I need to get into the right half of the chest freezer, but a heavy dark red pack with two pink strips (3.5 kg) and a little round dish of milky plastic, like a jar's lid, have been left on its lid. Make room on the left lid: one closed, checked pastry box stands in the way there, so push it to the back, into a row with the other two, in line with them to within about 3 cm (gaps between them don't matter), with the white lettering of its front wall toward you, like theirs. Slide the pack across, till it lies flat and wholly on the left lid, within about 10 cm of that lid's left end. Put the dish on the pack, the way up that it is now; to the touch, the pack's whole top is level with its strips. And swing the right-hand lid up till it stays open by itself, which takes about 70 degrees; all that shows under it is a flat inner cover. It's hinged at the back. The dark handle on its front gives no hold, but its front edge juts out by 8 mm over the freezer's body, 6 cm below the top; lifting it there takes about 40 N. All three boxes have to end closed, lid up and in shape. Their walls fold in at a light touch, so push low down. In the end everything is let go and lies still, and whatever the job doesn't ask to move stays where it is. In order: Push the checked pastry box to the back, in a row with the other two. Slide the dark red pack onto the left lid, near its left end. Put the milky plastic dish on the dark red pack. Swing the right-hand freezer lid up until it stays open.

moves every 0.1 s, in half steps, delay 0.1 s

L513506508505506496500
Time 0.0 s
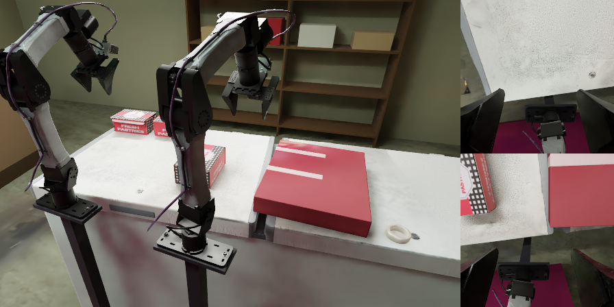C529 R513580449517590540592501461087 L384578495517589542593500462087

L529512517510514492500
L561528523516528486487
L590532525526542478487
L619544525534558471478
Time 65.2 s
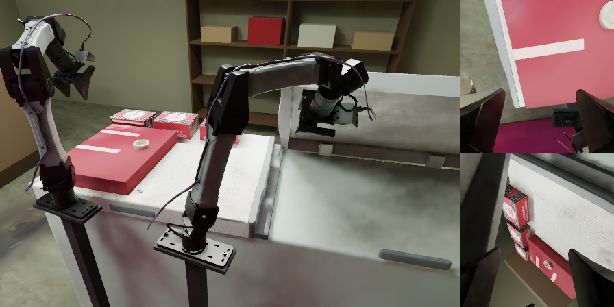C529 R553588456504572569481569430081 L357587506518589541593499463086

R450366569553478494505
R450366569553478494505
R450366569553478494506
R451364571554478491505
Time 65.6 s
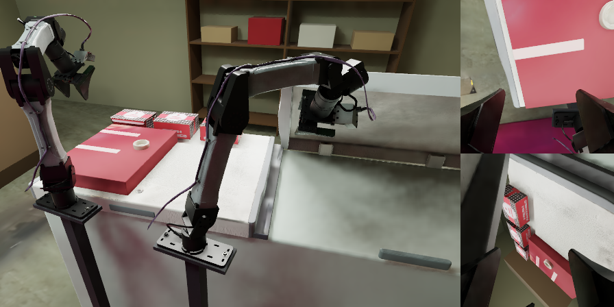C529 R553588456504572569481569430081 L357587506518589541593499463086

R452362572555476489505
R453356576559474486505
R452350581561470480505
R454342584564466477505
R454334591566464472505
R455324599570462471505
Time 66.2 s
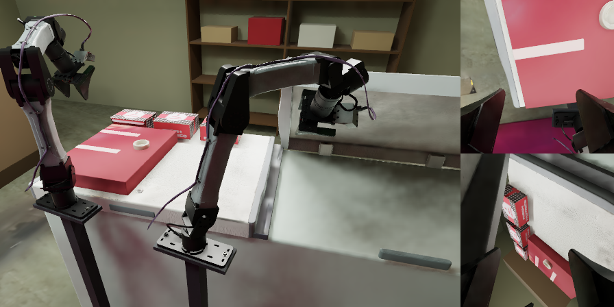C529 R553588457504572569482569430081 L357587506518589541593499463086

R455318605574458469505
R454312614576456469505
R452312617577454471505
R453314619578454474505
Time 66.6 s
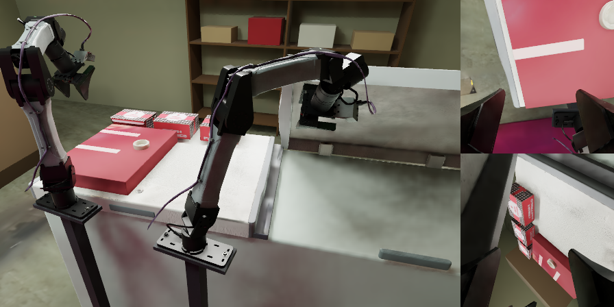C529 R554583461503569572482571432081 L357587506518589541593499463086

R451316619579452476505
R451322617580452480505
R447328612581450484505
R446338604581448488505
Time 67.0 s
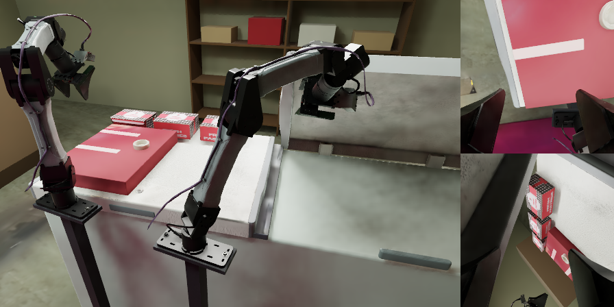C529 R555575470497560580480578441081 L357587506518589541593499463086

R446344598581446490505
R453358593577448490505
R454368586573450491505
R458378585568456493505
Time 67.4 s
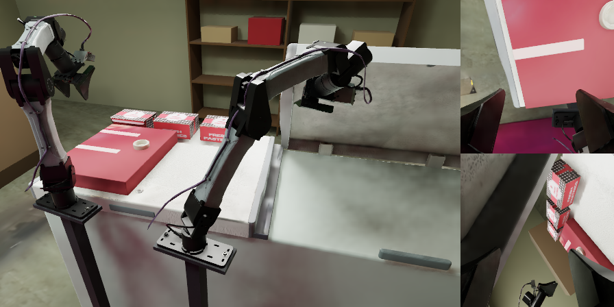C529 R555569478488547588480585452081 L357587506518589541593499463086

R463386581559464494505
R471398580550474491505
R479408579542482487505
R489418582537490485505
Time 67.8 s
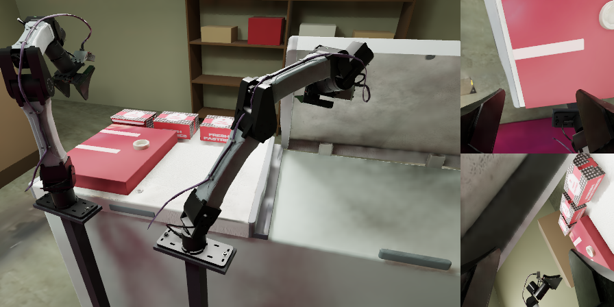C529 R556565485482534592481591462082 L357587506518589541593499463086

R500428583530498483500
R507434585527506482500
R516438588525514481500
R524442591524522479500
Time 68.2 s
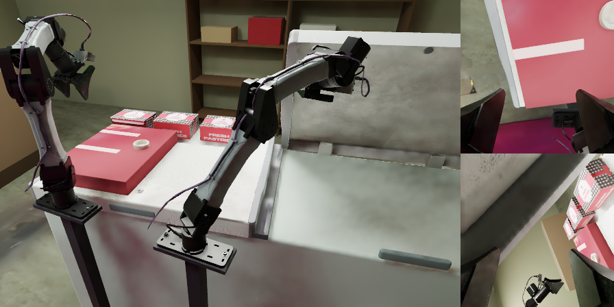C529 R558562491483528594484594469083 L357587506518589541593499463086

R531444593522528479500
R539446597524532479500
R543450597525536481500
R546454600526540484500
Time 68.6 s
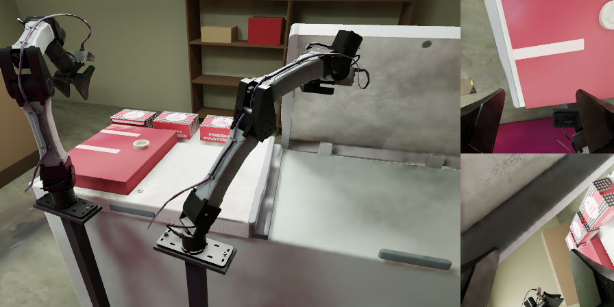C529 R560558499491525596489596474084 L357587506518589541593499463086

R551460603527544486500
R551470603526544491500
R553480602527544492500
R553492600527544497500
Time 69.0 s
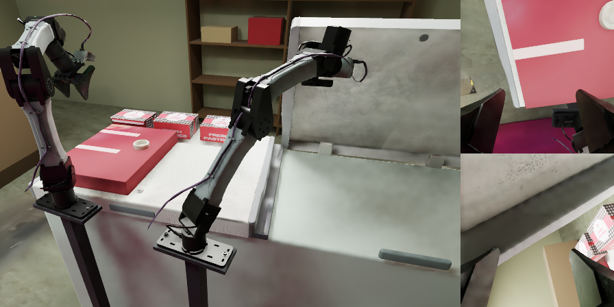C529 R563553509503518598493598482085 L357587506518589541593499463086

R551504601526542501500
R548516600525540504500
R546528600524538506500
R543540597522536509500
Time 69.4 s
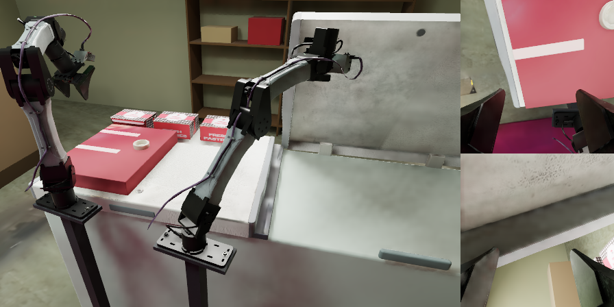C529 R566550519515507599497600494086 L357587506518589541593499463086

R541550596522534513500
R535560594521532516500
R531568593519530519500
R528576590517528519500
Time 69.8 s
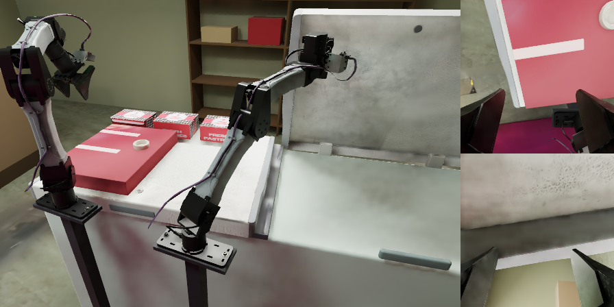C529 R568547529524491597499600509087 L357587506518589541593499463086

R525584587516526522500
R521590582516524522500
R516596579514520522500
R512602574512518523500
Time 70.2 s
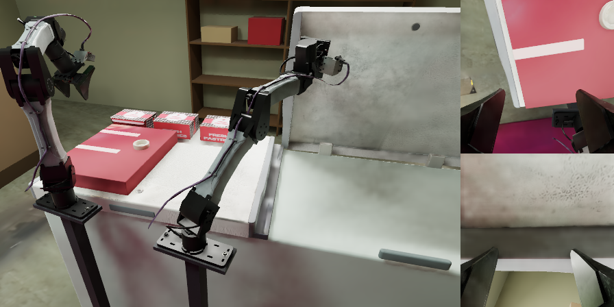C529 R569546536534475591500597526087 L357587506518589541593499463086

R509604573512516523500
R503608569508512523500
R501606563504508522500
R499602556497504520500
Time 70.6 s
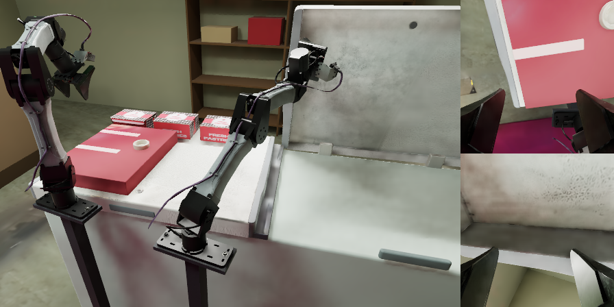C529 R570547540540464585500592539086 L357587506518589541593499463086

R496604559495506521500
R496604561490508520500
R496604561488508521500
R494596555490508519500
